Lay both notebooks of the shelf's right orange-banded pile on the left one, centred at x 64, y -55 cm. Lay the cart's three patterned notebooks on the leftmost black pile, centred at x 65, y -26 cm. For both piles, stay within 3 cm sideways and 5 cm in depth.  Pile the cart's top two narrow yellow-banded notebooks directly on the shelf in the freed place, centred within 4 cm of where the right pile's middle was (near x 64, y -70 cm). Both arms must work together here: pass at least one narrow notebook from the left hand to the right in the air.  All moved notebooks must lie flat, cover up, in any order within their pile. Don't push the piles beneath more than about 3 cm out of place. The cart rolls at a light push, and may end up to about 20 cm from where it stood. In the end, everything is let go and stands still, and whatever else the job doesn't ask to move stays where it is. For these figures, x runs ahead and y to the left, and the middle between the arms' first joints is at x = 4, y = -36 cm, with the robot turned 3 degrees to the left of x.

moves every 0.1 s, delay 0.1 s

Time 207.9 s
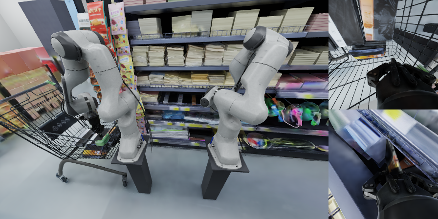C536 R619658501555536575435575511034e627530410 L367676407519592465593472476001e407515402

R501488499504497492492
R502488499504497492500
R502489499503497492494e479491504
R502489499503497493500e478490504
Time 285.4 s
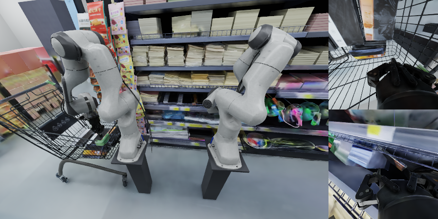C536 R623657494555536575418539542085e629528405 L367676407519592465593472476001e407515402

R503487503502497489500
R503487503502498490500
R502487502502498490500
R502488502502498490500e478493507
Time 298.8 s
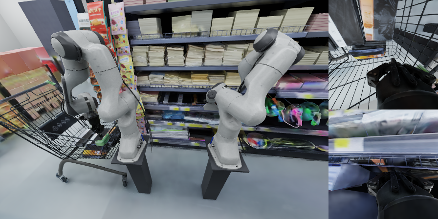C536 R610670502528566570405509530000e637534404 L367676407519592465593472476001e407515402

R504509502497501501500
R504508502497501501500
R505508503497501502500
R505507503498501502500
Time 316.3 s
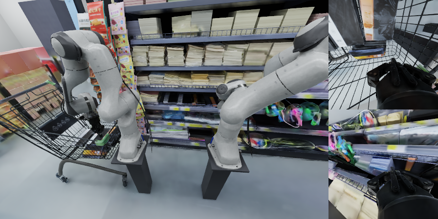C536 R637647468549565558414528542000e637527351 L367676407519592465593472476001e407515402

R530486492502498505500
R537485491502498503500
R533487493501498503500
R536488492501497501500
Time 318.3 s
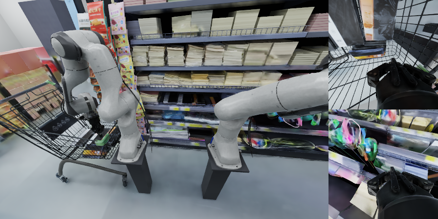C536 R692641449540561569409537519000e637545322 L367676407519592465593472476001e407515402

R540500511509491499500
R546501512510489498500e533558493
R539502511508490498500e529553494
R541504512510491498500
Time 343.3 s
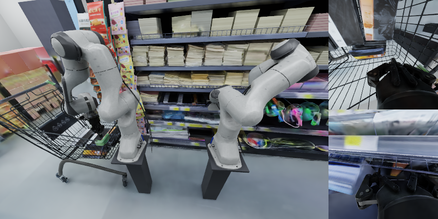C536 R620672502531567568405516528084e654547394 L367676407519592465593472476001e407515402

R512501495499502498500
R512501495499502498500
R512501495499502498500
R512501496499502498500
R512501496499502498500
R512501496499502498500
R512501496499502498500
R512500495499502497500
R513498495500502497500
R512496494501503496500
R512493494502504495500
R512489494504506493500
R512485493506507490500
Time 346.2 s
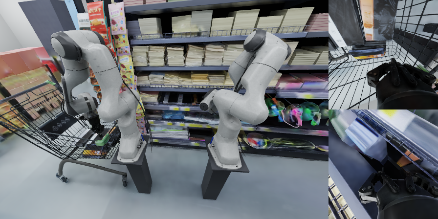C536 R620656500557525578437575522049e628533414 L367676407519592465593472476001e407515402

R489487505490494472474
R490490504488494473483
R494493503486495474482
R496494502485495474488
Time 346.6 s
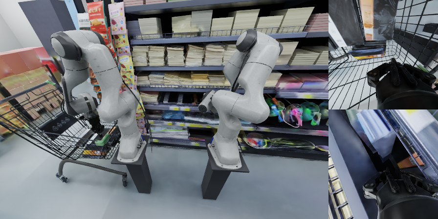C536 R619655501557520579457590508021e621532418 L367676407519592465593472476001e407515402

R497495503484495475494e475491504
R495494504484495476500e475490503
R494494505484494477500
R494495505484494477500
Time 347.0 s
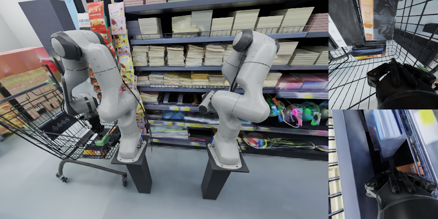C536 R620655500558520579479597491015e618531419 L367676407519592465593472476001e407515402

R496495504487495482500
R497496503491497487500
R497496503494498492500
R496496503497498496500
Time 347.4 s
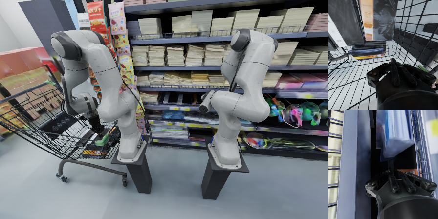C536 R622655500559520578494598480015e615530419 L367676407519592465593472476001e407515402

R494495504498498497500
R492495504
R490495505
R489495505
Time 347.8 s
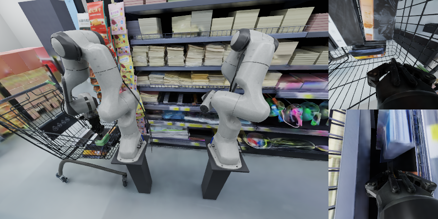C536 R623655499559520578495598479015e615529418 L367676407519592465593472476001e407515402

R488495505
R488495505
R489495505
R493495504
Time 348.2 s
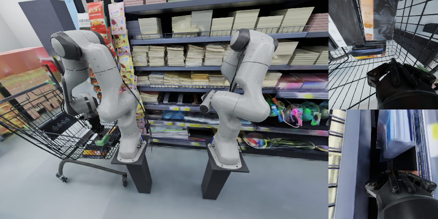C536 R621655500558520579496598478015e614529418 L367676407519592465593472476001e407515402

R497496502
R500498500
hold
hold
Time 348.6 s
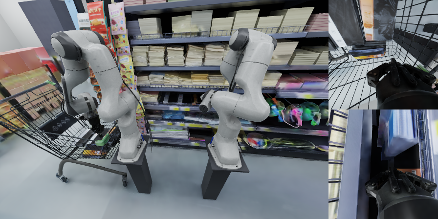C536 R620654501558520579497598478015e613528418 L367676407519592465593472476001e407515402

hold
hold
hold
R493500501501501502500
R488500502503501504500
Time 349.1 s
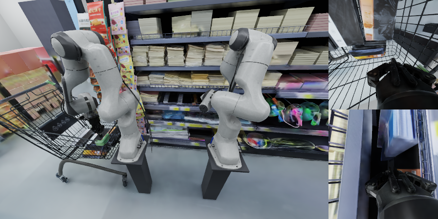C536 R620654501558520579496598478015e613528418 L367676407519592465593472476001e407515402

R483500503504502506500
R481500504506502508500
R485501503510503512500
R490501502513504515500
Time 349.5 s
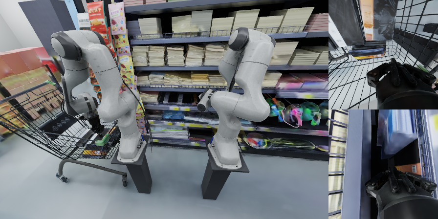C536 R614653502557521580489598482015e612528419 L367676407519592465593472476001e407515402

R496502501515505517500
R500502500516506518500e517513507
R502502499516507519500
R504502498517507520500
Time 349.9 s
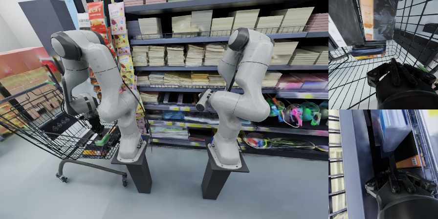C536 R613653502557520580473596495015e613529419 L367676407519592465593472476001e407515402

R505502498516507521509
R505502498516506521509
R505501498516506521514
R505500498516506521507e513504498
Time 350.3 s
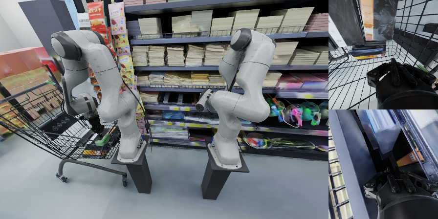C536 R614653502558520579458590508025e615530419 L367676407519592465593472476001e407515402

R505500498514505522515e511501495
R505501497513505522510
R506502497511505523521
R508503496510505524513
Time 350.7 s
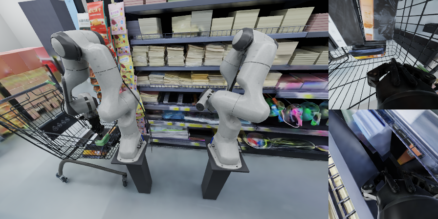C536 R615653502558523578442579521042e617530417 L367676407519592465593472476001e407515402

R510504496508506524525
R510504497508506524516
R511505498507505524525
R510507499506505524517e507492483
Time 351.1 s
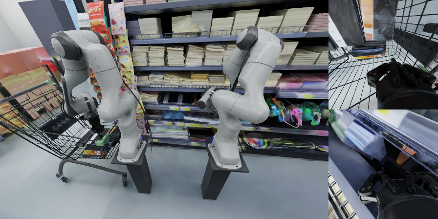C536 R617656500557533575426560530074e621528413 L367676407519592465593472476001e407515402

R509510500504504524517e508493484
R507511502503503524508
R505513503502501523507
R503514504501499523500
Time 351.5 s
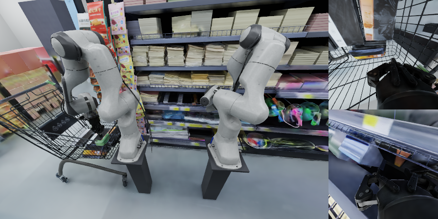C536 R619660500552543574416544533087e623527409 L367676407519592465593472476001e407515402

R502515504500497522500
R501513505500496519500
R501511505500497517500
R500508504501498512500
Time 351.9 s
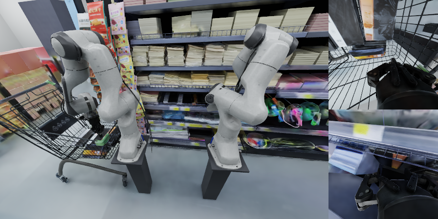C536 R619664501540554574408527529087e626527406 L367676407519592465593472476001e407515402

R499509504500498511500
R497511504500497510500e514509499
R498513504499497511500e517511499
R500514504499497510500
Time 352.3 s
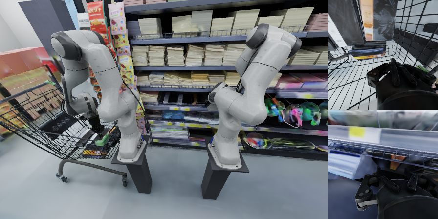C536 R618666501534558574406522526087e628527405 L367676407519592465593472476001e407515402

R502512503499498508500
R503510503500499506500
R503508502501500505500
R502507502502500504500
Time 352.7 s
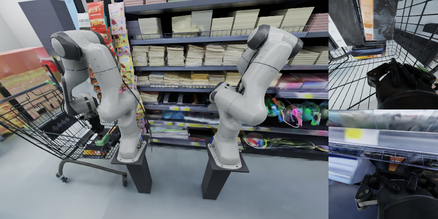C536 R618667502530561574405518524087e629528404 L367676407519592465593472476001e407515402

R502506502502500503500
R503506502502500503500
R504505501
R503504501
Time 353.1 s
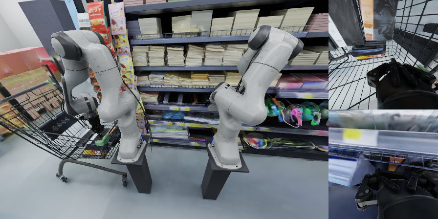C536 R618668502529560574404516524087e631529404 L367676407519592465593472476001e407515402

R501502501
hold
hold
R500498501
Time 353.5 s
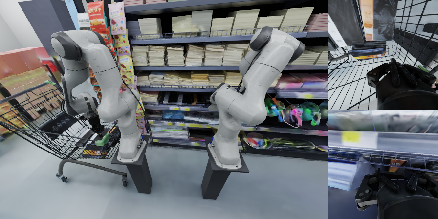C536 R618669502528561574404515525087e633530404 L367676407519592465593472476001e407515402

R500498500
R500498500
R500498500
R500498500
R500498500
R500498500
R499499499499500500500
R499501499498499501500
R499503499
R499504499497499502500
R499506499496498503500
R499507499495498503500
R500508500495498503500
R501508500496498502500e512509498
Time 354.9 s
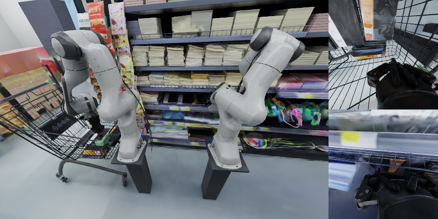C536 R618669502527562574404513524087e633530404 L367676407519592465593472476001e407515402

R500509500496498502500e514510498
R500510499496498502500
R500511499495498502500
R500511499495498502500
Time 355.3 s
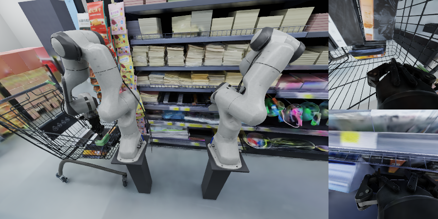C536 R618670502526563573404513524087e634531404 L367676407519592465593472476001e407515402

R501510499496498501500
R502510499496498501500e519514496
R502511498496498501500e520514495
R502511498496498501500
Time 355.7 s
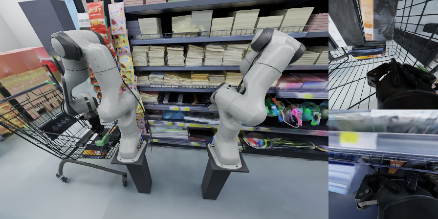C536 R619671502526563573404513523087e635532404 L367676407519592465593472476001e407515402

R502509499497498502500
R501507500497498502500
R502506500497498501500
R502505500497498501500
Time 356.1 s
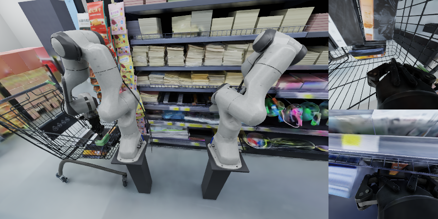C536 R620672502526564572404513523087e637533404 L367676407519592465593472476001e407515402

R501505500498498501500e517511493
R500505500497498501500e517511493
R499505499497498502500
R499505499498498502500
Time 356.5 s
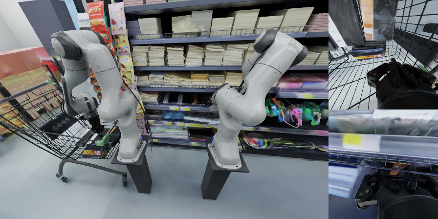C536 R621672502526564572404513523087e639534403 L367676407519592465593472476001e407515402

R498505500498498502500
R498504500
R498504500
R498504500
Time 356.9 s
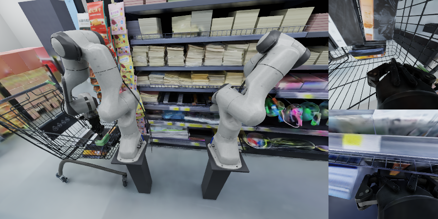C536 R621672502525565572403512522087e641536402 L367676407519592465593472476001e407515402

R498504499
R498504499
R499504498
R499503498
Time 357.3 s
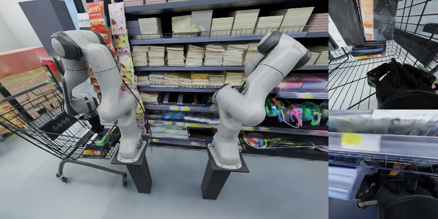C536 R620672503524565572403512521087e642536401 L367676407519592465593472476001e407515402

R499503498
R500503497
R502503497
R503503496499500499500
R505503496
R506503496e505503496
R507503495e507504495
R509503495499501499500
R510503494
R511503494
R513502494498502498500
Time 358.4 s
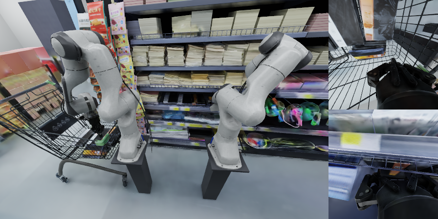C536 R621672503523565572403512521087e643537400 L367676407519592465593472476001e407515402

R512502494498502498500
R512502494498502498500e506502493
R511503494498502498500e506502494
R511503494499503499500
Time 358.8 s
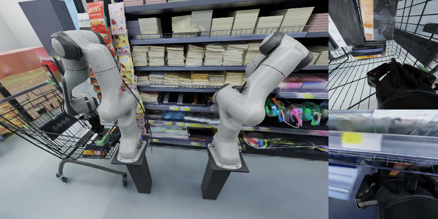C536 R621672503523565572403513520087e644537400 L367676407519592465593472476001e407515402

R510503494499503499500
R510503494499503499500
R510502494499502498500
R510502494499502498500
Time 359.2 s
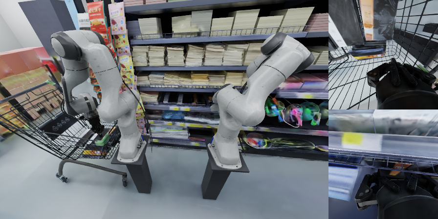C536 R621672503523565572403512520087e645538399 L367676407519592465593472476001e407515402

R510502494499502498500
R510502494499502498500
R509502494499502498500
R509502494499502498500
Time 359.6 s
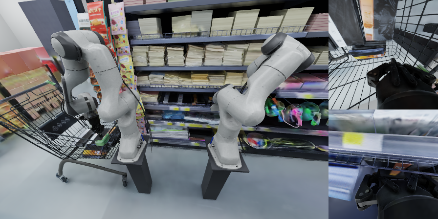C536 R621672502523565572403513520087e645538399 L367676407519592465593472476001e407515402

R509502494499502498500
R509502494499502498500
R509502494499502498500
R509502494499502498500
R509502494499502498500
R508502494499502498500
R509502494499502498500
R509502494499502498500
R509501495499502498500
R509500495499502497500
R509499495499502496500
R509498495499502496500
R510497495499502495500
R510495494499503495500e498495495
R510494495499503494500e497494496
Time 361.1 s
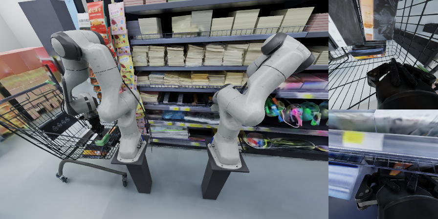C536 R621672503524565572403515519087e645538399 L367676407519592465593472476001e407515402

R510493495500503493500
R510492496501502493500
R510491496501502492500
R510490496501502492500
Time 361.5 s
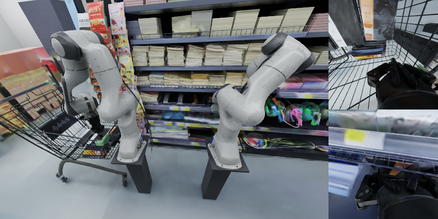C536 R621672503525565572403518518087e645538399 L367676407519592465593472476001e407515402

R510489495501503492500
R510488495501503491500
R510487495501503491500
R510486496502502490500
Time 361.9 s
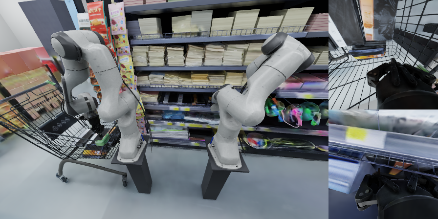C536 R621671502528563572404522518087e645538399 L367676407519592465593472476001e407515402

R510484497502502490500
R509483497502502489500
R509482497502502489500
R509481498503502489500
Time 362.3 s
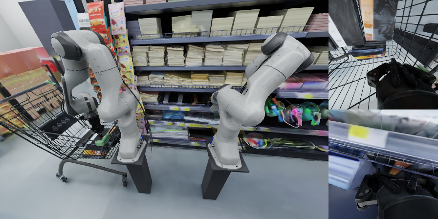C536 R621671502530562573405527517087e644538399 L367676407519592465593472476001e407515402

R509480498503502489500
R509478498504502489500
R509477499504502488500
R509476499505502488500
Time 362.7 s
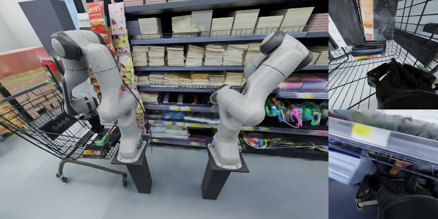C536 R621669502533559573407532516087e643536400 L367676407519592465593472476001e407515402

R509476500505502488500
R509476500506502489500
R509476500506502489500
R509475500506502489500e466474506
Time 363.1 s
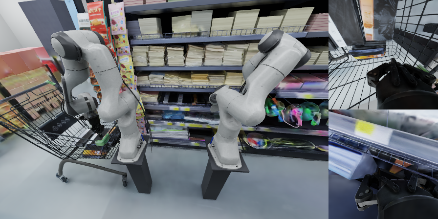C536 R621668501537556574409538517087e641535401 L367676407519592465593472476001e407515402

R510475500506502489500e464474506
R510475500506502489500
R510475499507503489500
R511478499506503491500
